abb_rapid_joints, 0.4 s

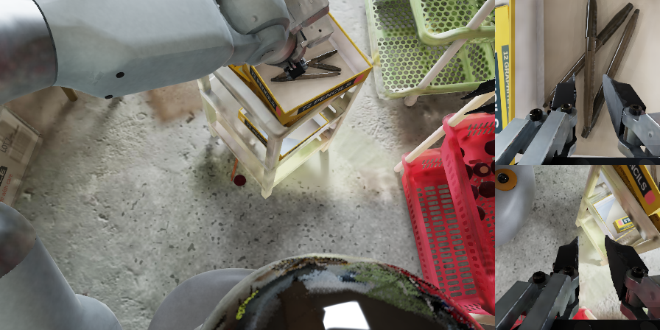R joints -80 -47 34 82 83 26 -82, 433 -280 699, -5 63 -78, 97 23 12, 22. L joints 98 76 -67 -100 -127 29 1, 550 -17 599, 41 -29 -86, -81 -55 -20, 23. Camera 115 38 1232, 32 3 -95, 11 -99 0
T_ROB_R: MoveAbsJ [-80.1,-46.7,34.0,82.3,82.6,25.8,-82.5], vmax, fine, tool0;
T_ROB_R: g_MoveTo 22.0;
T_ROB_L: MoveAbsJ [97.6,75.7,-67.5,-100.0,-126.6,29.0,0.9], vmax, fine, tool0;
T_ROB_L: g_MoveTo 22.5;

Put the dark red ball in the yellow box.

T_ROB_R: g_MoveTo 22.5;
T_ROB_L: MoveAbsJ [86.9,68.2,-65.4,-106.1,-127.4,29.8,5.6], vmax, fine, tool0;
T_ROB_L: g_MoveTo 23.4;
